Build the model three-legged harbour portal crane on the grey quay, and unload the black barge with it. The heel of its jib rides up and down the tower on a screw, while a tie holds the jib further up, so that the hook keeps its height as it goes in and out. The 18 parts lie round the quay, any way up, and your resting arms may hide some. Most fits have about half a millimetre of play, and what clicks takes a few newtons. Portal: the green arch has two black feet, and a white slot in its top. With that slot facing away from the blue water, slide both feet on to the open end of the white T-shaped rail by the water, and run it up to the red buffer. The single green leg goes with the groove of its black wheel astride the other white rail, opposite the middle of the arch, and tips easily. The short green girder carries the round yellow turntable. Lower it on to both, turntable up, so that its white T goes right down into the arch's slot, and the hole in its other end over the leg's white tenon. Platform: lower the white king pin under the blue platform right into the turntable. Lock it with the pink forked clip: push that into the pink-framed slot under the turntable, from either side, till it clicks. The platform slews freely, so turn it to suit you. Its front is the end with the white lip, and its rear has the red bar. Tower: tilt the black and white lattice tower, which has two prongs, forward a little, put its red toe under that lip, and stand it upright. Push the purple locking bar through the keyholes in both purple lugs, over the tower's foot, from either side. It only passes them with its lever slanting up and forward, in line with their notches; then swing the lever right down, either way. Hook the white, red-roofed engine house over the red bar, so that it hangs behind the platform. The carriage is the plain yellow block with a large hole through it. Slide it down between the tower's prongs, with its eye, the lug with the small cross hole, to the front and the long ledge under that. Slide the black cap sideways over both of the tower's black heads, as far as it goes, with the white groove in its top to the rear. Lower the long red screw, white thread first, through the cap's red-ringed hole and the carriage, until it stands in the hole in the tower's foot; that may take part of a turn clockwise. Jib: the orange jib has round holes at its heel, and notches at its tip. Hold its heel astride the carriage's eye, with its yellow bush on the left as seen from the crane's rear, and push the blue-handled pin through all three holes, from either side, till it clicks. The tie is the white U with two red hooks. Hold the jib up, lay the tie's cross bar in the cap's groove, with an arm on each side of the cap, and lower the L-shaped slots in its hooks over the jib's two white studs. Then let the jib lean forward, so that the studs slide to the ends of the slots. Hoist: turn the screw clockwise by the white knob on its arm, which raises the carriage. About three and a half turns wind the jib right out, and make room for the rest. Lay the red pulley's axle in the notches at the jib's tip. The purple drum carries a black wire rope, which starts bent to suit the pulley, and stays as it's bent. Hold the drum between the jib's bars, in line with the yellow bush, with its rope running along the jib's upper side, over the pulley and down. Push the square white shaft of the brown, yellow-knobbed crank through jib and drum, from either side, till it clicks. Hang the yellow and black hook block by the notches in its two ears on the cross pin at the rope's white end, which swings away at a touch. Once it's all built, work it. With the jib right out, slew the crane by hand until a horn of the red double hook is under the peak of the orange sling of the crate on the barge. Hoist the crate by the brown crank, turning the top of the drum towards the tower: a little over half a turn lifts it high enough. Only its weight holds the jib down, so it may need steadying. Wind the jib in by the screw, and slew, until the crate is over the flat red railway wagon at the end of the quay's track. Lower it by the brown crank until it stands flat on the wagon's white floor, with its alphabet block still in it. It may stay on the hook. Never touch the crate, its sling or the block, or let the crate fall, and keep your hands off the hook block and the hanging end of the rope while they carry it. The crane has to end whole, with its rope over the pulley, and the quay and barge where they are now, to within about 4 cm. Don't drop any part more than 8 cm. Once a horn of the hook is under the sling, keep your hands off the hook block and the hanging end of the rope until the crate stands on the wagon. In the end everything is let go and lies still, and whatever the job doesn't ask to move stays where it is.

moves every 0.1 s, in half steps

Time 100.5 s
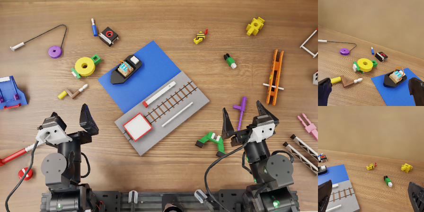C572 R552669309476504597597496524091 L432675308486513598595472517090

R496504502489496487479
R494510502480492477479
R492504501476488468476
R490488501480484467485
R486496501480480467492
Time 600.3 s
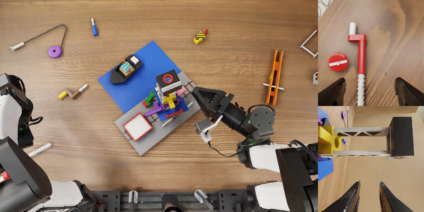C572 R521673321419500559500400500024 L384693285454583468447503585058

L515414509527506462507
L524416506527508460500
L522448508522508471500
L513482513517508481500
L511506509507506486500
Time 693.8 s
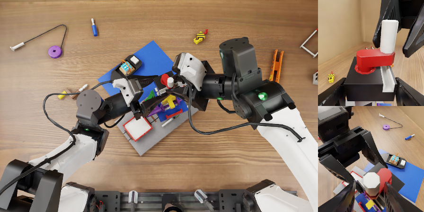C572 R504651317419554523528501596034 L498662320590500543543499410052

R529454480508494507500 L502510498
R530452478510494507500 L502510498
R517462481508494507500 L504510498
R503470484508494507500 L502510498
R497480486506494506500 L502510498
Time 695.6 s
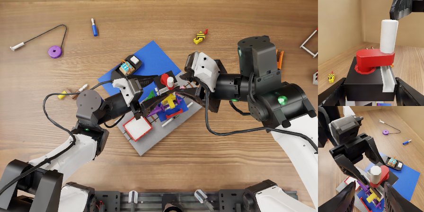C572 R509644315418551524527498596034 L498662320590500543543498410052

R507498515499514490500 L504510496
R505500510498510494500 L504510496
R503506508496508496500 L504510496
R502508504496506496500 L504510496
R500506504496506496500 L504510496
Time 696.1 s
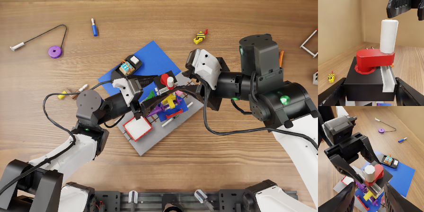C572 R510643316420553528531497595034 L498662320590500543543498410052

R500506504496504496500 L504510496
R500504502 L504510496
R498504502 L504510496
R496506500 L504510496
R496504500 L504510496
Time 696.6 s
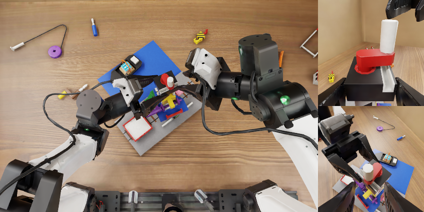C572 R510643316421554529533497594034 L498662320590500543543498410052

R498504500 L504510496
L504510496
L504510496
L504510496
R488508503502500502500 L504510496
R476516504 L504510496
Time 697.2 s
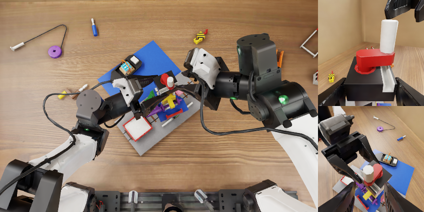C572 R509642317420553529532496595034 L498662320590500543543498410052

R480520505 L504510496
R486534501494502498500 L504510496
R488534505496504498500 L504510496
R486532505 L504510496
R488534505 L504510496
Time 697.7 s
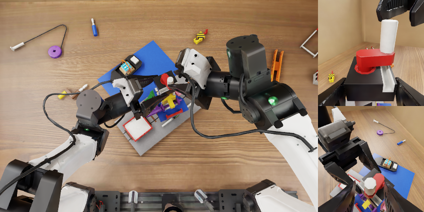C572 R505644318420552530532495595034 L497662320590500543543498410052

R490534505494502498500 L504510496
R490532505494502498500 L504510496
R490530505 L504510496
R490530505 L504510496
R494528504 L504510496
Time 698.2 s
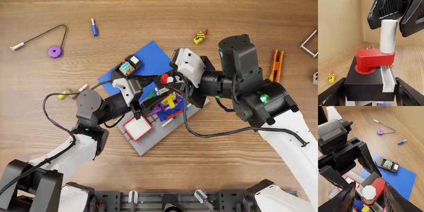C572 R502646319420552530532496595034 L497662320590500543543498410052

R498526500 L504510496
R500524498 L504510496
R502522498 L504510496
R502520498 L504510496
R502520498 L504510496
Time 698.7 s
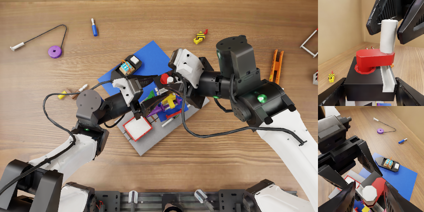C572 R502648319420553529533497594034 L497662321590500543543498410052

R502514500 L504510496
R502508500 L504510496
L504510496
L504510496
L504510496
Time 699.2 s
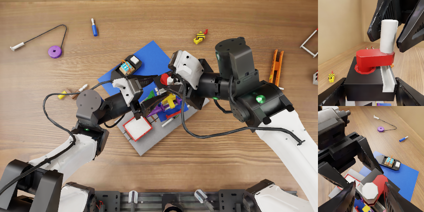C572 R502649319421554529533497594034 L497662321590500543543498410052

L504510496
L504510496
R500498500500500500495 L504510496
R500498500500500500495 L504510496
R500498500500500500495 L504510496
R500498500500500500495 L504510496
R500498500500500500495 L504510496
